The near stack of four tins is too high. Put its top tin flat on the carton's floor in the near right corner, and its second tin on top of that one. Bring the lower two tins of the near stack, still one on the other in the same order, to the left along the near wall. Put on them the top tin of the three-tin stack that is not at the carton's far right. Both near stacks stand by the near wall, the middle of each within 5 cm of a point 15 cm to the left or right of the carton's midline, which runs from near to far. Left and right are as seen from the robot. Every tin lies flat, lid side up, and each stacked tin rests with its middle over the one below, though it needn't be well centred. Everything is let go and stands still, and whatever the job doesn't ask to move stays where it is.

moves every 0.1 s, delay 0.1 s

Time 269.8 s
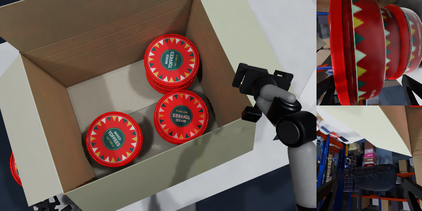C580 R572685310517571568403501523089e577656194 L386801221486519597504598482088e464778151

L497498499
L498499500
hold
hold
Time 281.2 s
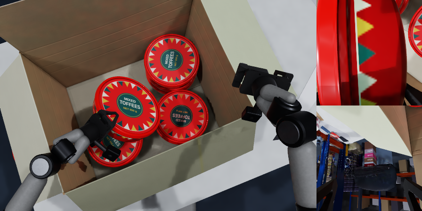C580 R572685310517571568403501523089e577656194 L467730282547575546441566453061e398701183

L520529509498505503490e515463524
L519532506497506503490e518468525
L522530504498508503490
L522527504498508502490
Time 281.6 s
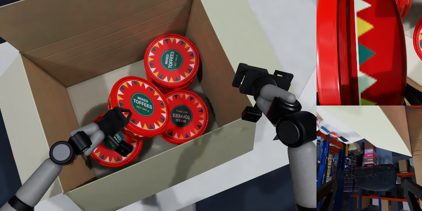C580 R572685310517571568403501523089e577656194 L477740286549576542436564458061e404688193

L521531502496509502490
L523534500496510502490
L522532500496509502490
L522531498495510502490
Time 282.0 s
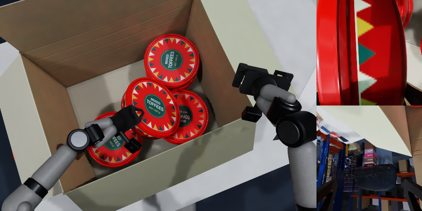C580 R572685310517571568403501523089e577656194 L486750288553578534431563464061e412684204

L523531497495511502490
L523529496495511502490
L511534494497507500490
L498539495499502498490
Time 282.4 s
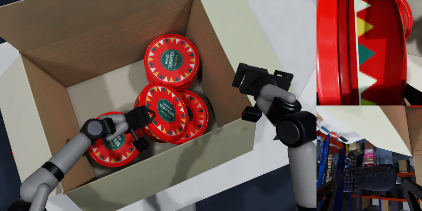C580 R572685310517571568403501523089e577656194 L495759287556579523426561471061e420686213

L493528496e500510504
L493520498499499499490e502503503
L497513499501500499490
L498511498
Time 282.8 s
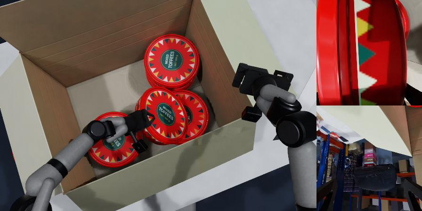C580 R572685310517571568403501523089e577656194 L494769286559577523428563472061e420690215

L496514497
L495510496499501499529
L494506497500500497529
L486515496499500501524e499500500
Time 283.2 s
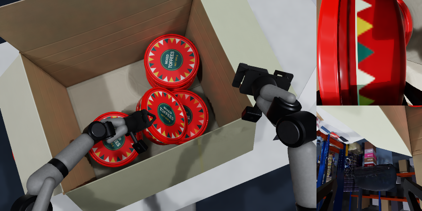C580 R572685310517571568403501523089e577656194 L494769287562575524431567473074e420691216

L480530489496501506505e502499502
L479537486495501508500
L483536485495501508500
L484534484495501507500
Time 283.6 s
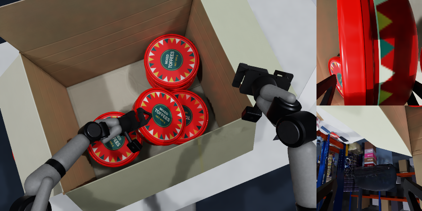C580 R572685310517571568403501523089e577656194 L488774287560576526429565473089e419691215

L482533484495501506500
L483526485495501505500
L484519486496500505500e500498500
L488514488496501505500e501495500
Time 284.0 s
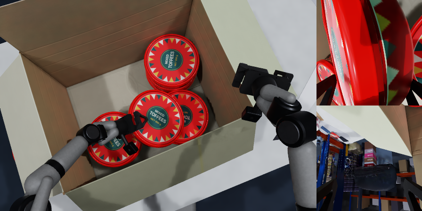C580 R572685310517571568403501523089e577656194 L483781285556579524426561471089e419692215

L492510489496502505500
L491506491497501505500
L489504490496501506500
L493501490494501511500
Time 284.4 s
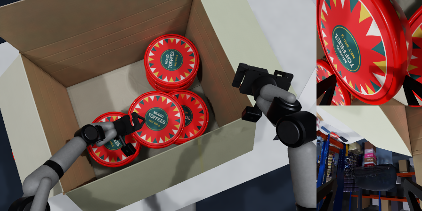C580 R572685310517571568403501523089e577656194 L481780284554581524425559471089e420689215

L496501489491501516500
L502509490490501519460
L505518492490501519460
L505524493491501518460e514510514
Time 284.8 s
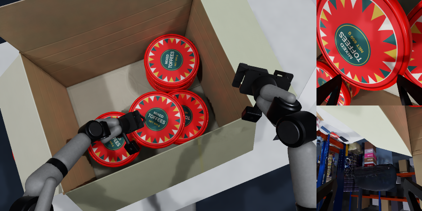C580 R572685310517571568403501523089e577656194 L483775284541589518417545468064e425683217

L499524495492500516460e506518511
L498525492492499512461
L493522492493500509478
L497519491494501508500e500515505
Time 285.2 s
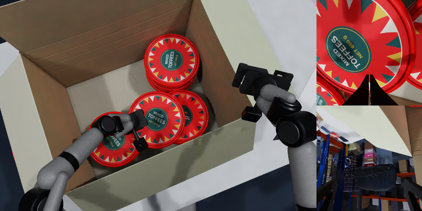C580 R572685310517571568403501523089e577656194 L487778286527595513411530466001e429684221

L495518492494500509500e498517504
L495520490494500508500
L493520493494499509500
L495518493494500509500
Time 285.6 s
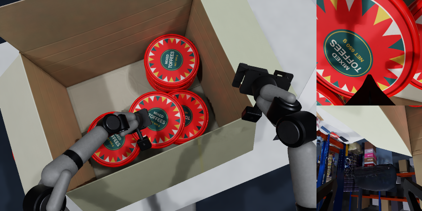C580 R572685310517571568403501523089e577656194 L488780286521597510409524465000e430687222

L496518492494501509500e503514506
L494517491495501507500e497517503
L492518490495500505500
L488516491496499505500
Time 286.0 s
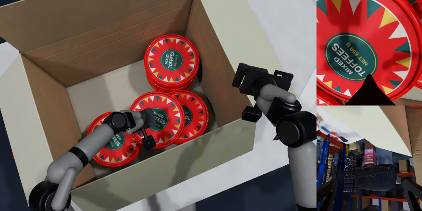C580 R572685310517571568403501523089e577656194 L491781286517598507408518465000e432690224

L489514493497499505500
L489513492497500505500
L489513491496500505500
L492510493497500503500
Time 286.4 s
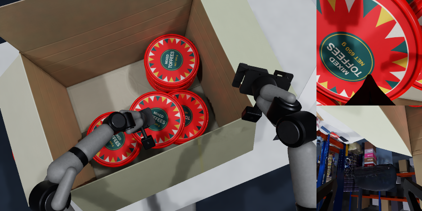C580 R572685310517571568403501523089e577656194 L489782286515599507408516464000e432690224

L495508495
L498504497
L499502498
L499502498
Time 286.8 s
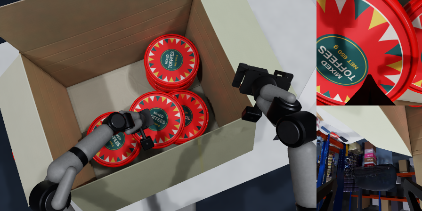C580 R572685310517571568403501523089e577656194 L488784285513599506408514463000e432691224

hold
hold
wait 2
L503513503
L507526506
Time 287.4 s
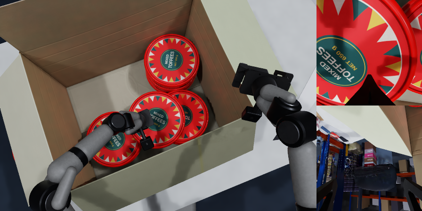C580 R572685310517571568403501523089e577656194 L488785285512599505408513464000e433692225

L506532498
L503528491
L493521489
L484521484
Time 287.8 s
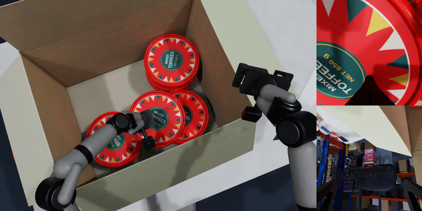C580 R572685310517571568403501523089e577656194 L489791286513599508408515464000e434695226

L470520479496500504500
L458520474493499509500
L460519475492499511500
L459519474492500512500
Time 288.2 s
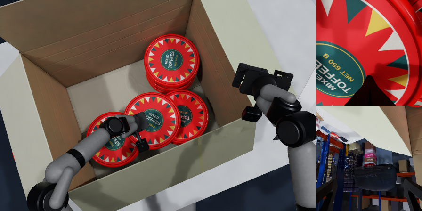C580 R572685310517571568403501523089e577656194 L482791284512599509408514464000e429693223

L456519471492501512500
L459519472492500510500
L461518472492500510500
L458518470491500511500
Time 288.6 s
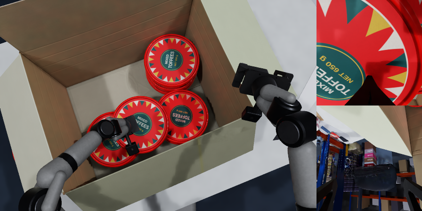C580 R572685310517571568403501523089e577656194 L470791280502600506407504463000e425690220

L461518471491500511500e487505492
L462517472492500510500e487505492
L460517469491500510500
L464517470491499509500
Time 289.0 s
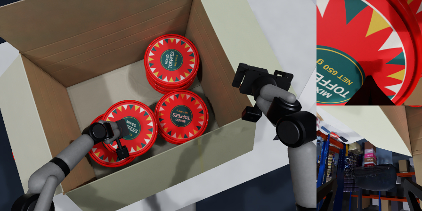C580 R572685310517571568403501523089e577656194 L456791275490599501407491463000e421688216

L464516471492499509500
L460516469491500510500
L463516471491500509500
L476515475493500505500
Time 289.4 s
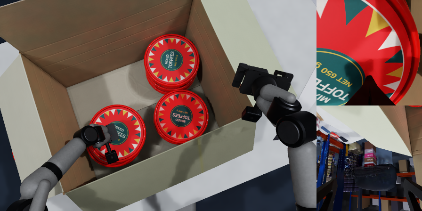C580 R572685310517571568403501523089e577656194 L445791271480598498409481463000e419686214

L484515477494500502500
L491504484494499502500
L500491492494499501500
L505477494495500500540
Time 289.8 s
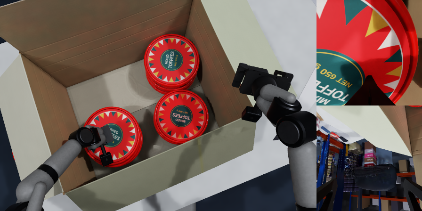C580 R572685310517571568403501523089e577656194 L441790268477597495410477464000e418685212

L507465499499500498540e498484489
L512455507503500494540e494482484
L517452511505499491540
L520454510505500489540
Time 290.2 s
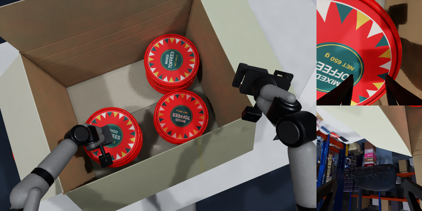C580 R572685310517571568403501523089e577656194 L443778267482598492409480464050e417680208

L521454509505501489532
L513471507504500493515
L506487505502500497505
L503497501
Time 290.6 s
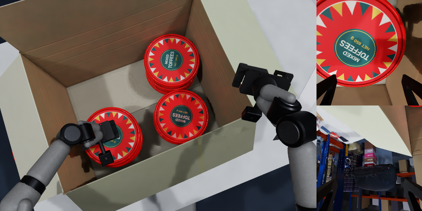C580 R572685310517571568403501523089e577656194 L449764270492600498407491463088e416675204

L503499500
L503498500
L503498500
L502498501
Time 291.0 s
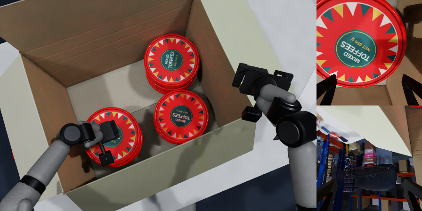C580 R572685310517571568403501523089e577656194 L449765270492600497407492464088e416675204

L501498501
hold
hold
hold
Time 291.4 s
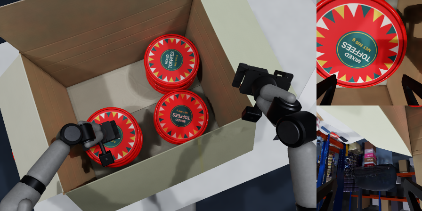C580 R572685310517571568403501523089e577656194 L450764269493600497407492464088e416675204

hold
hold
hold
hold
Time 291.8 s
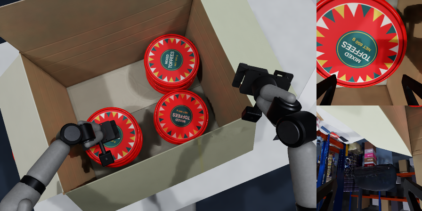C580 R572685310517571568403501523089e577656194 L450764270493600497407492464088e416675204

hold
hold
hold
hold
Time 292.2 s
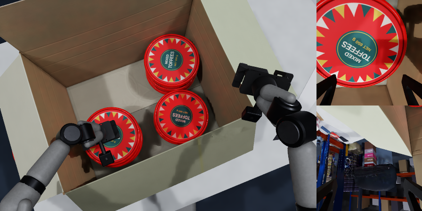C580 R572685310517571568403501523089e577656194 L450764270493600497407492464088e416675204

hold
hold
hold
hold
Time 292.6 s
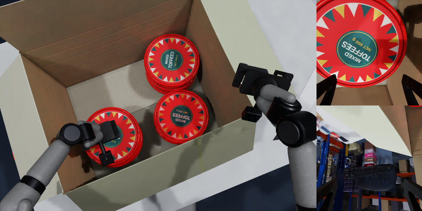C580 R572685310517571568403501523089e577656194 L450764270493600497407492464088e416675204

done
